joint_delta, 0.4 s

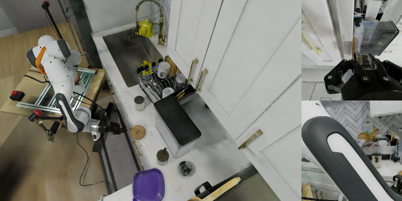R joints -62 27 10 -128 120 105 -72, 541 -380 30, 100 5 0, 0 2 100, 37. Camera 796 -838 1092, -10 55 -83, 98 18 -1

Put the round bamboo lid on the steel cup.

R500514506486530497479499
